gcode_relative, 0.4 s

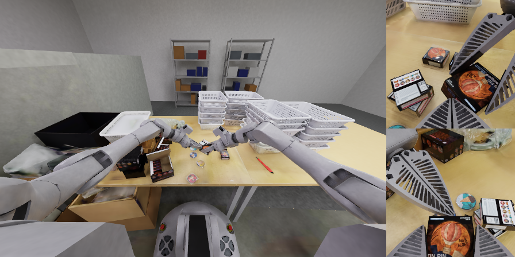R 445 -63 127, 43 56 -71, 79 -62 0, 68. L 467 -22 118, 23 -73 -64, -96 -30 0, 0. Base. Camera -116 25 652, 84 0 -54, 1 -100 0

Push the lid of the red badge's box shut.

T1 G91 G1 X0.0 Y0.0 Z0.0 A0.0 B0.0 C0.0 S64.4
T2 G91 G1 X-1.5 Y-2.0 Z-1.0
